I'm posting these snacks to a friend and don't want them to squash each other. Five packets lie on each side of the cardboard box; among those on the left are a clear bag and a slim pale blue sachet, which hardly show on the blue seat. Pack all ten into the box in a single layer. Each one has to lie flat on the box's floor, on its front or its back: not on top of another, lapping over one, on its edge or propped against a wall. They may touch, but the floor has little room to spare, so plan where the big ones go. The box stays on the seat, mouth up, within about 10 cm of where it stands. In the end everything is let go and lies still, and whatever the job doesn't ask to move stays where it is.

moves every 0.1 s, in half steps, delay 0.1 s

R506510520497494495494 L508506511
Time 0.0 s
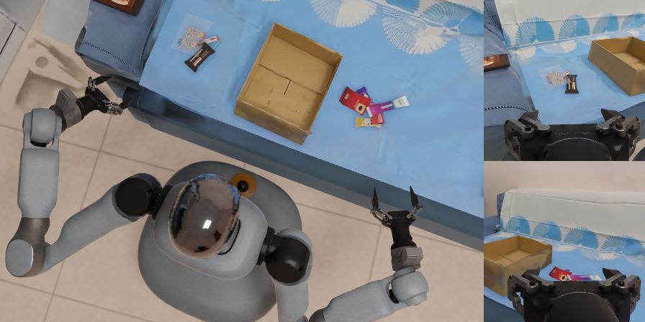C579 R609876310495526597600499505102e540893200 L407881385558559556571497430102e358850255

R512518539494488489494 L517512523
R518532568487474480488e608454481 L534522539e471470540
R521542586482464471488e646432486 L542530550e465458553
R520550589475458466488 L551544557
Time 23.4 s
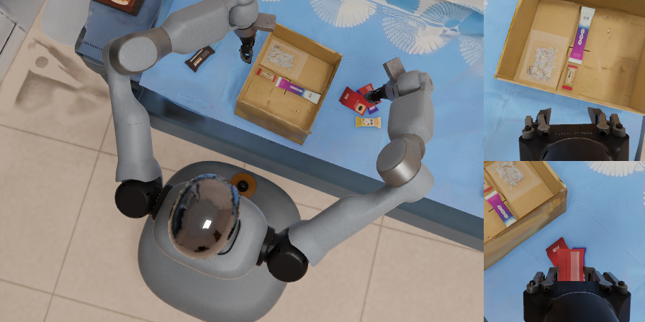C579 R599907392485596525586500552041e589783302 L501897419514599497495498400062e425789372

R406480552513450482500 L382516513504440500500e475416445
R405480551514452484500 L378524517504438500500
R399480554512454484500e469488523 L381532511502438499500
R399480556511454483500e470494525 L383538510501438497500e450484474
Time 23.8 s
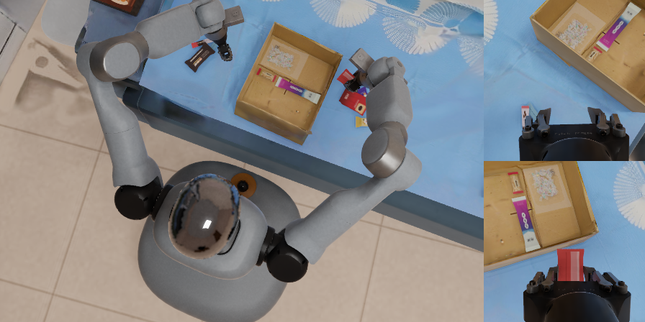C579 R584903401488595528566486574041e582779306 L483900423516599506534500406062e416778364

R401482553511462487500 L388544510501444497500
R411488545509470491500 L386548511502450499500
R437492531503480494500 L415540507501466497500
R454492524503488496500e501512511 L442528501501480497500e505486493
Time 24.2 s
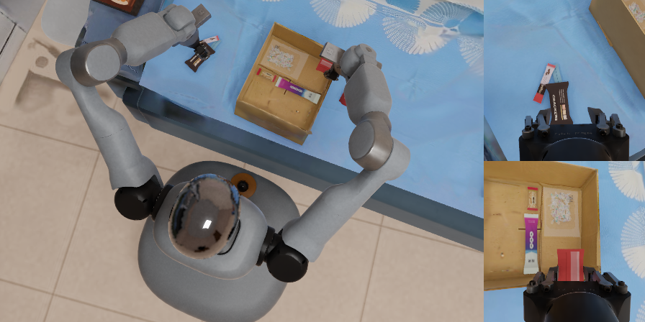C579 R565900411489594532543476587041e576778311 L460909426514598513568500427062e407777361

R480496513e513514500 L473514501500490500500e524480494
R488498507 L484504500
hold
hold
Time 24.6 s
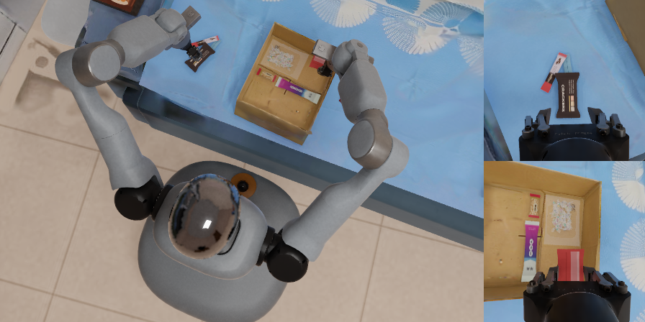C579 R562899413489594532541475588041e576780313 L457911426514598514571500430062e407777361

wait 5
R502522504 L502518504
R503542510 L506534508499502498500
R504578516 L513552511
R507600521497500499500e517582541 L516560517500502496500e555522532
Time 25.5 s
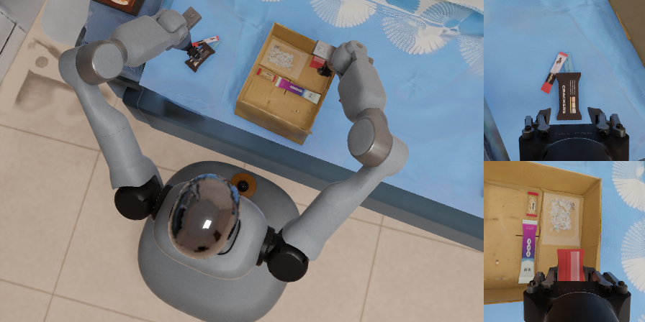C579 R563906416489594533541474587041e577786316 L457917427514598514571499430062e410779363

R508612519e522596541 L516558512e561518529
R502608521 L500554509
R503590519 L501544506
R504576516 L505536504
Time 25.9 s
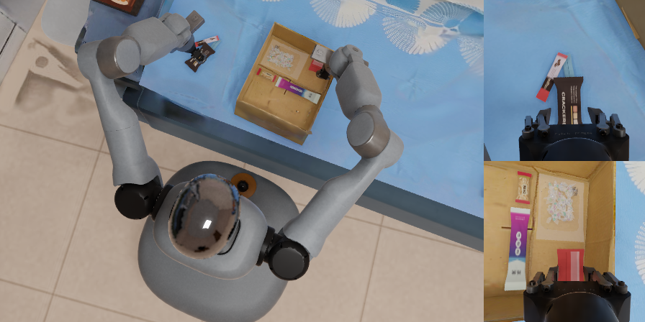C579 R565926419489594532541475588041e579800322 L459927429515598513571499429062e418783368

R502552512e508554511 L509524504e529510512
R502536508e514544504 L508516502e532504508
R496516505 L501508502
R496506502 L498504501
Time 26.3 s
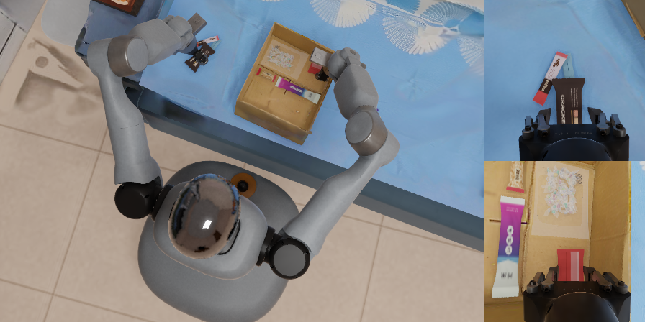C579 R565934421489594531541475588041e580808324 L460930430516598514570499429062e422785370

R498500501
hold
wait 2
R501500502500500500514 L502500499500500500494
R501500502500500500510 L502500499500500500494
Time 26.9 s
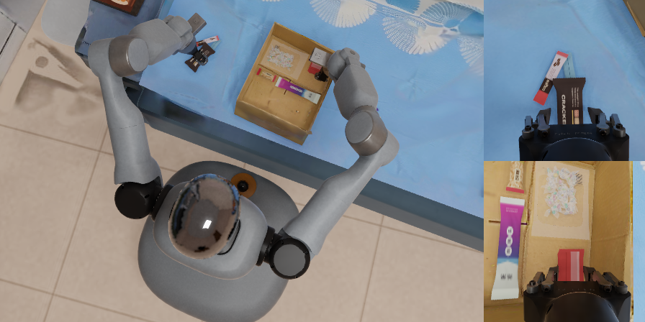C579 R565934421489594532541475588043e580809325 L460931430516598514571498429062e422786370

R500500500500498500507 L500500500500500500488
L500500500500500500488
L500500500500500500488
L500500500500500500488
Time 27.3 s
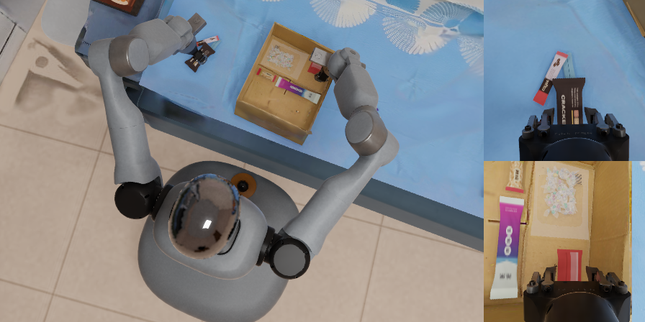C579 R565934421489594532541475588050e580809325 L460931430516598514571498429047e422786370

L500500500500500500488
L500500500500500500494
L500500500500500500494
R499476494 L499476498500500500494
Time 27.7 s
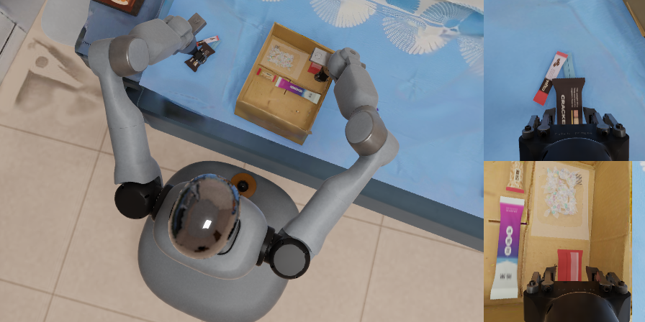C579 R565934421489594532540475588050e580807324 L460931430516598514571498429047e422784369

R496454488 L499450498500500500504
R495412482 L508408494498514501500
R491386475 L513384486495528503500
R511374460499498498500e534424432 L543380475492542502500e538432453
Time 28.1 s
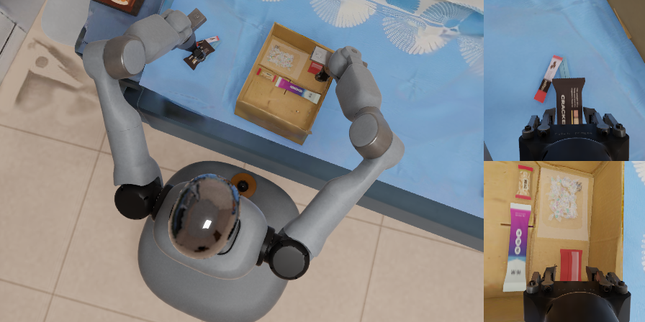C579 R565920417489595531540476588050e583799318 L461916427516598509563497422047e423777365

R531380443497494499500e541430419 L568390462489554501500e561442461
R563422426493488499500 L586426452488560504500
R589458416488480495500 L596454451488560504500
R609496406483478493500 L607478441486564503500
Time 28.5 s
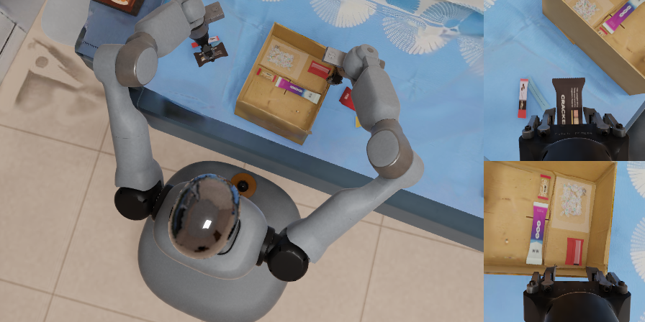C579 R575904403488596524530481593050e589789306 L477900417514599493527489404047e434770360

R610510410483478493500 L607488441486564503500
R611528414482478492500e535520468 L610494439486562503500e552534522
R607538416482478492500e534530475 L616494436488562502500e545542526
R591550424485482497500 L622492435488554499500
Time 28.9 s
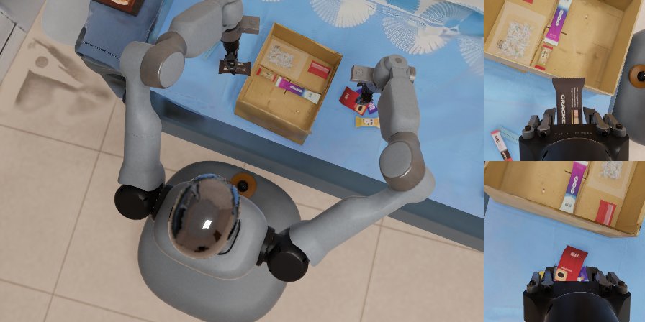C579 R597909384491599509512492599050e595789299 L497898404504597478483479404047e447774362

R584554428487486498500 L617490435488548499500
R566544445492492498500 L587494454493532499500e534538518
R546530459495496498500 L560496473496518500500e506536524
R520514482 L534496484496506497500
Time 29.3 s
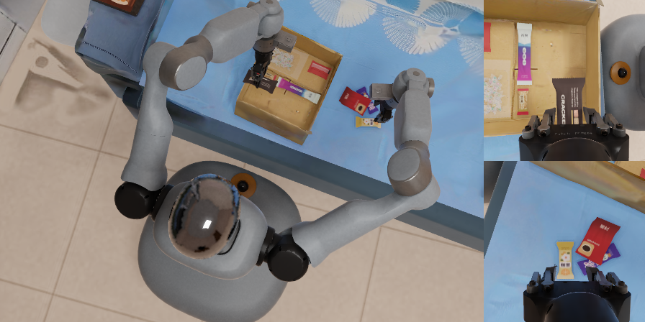C579 R610917373492600502504498600050e598794297 L514897394497596472461473412047e456780364

R508506494 L515498494
hold
hold
hold
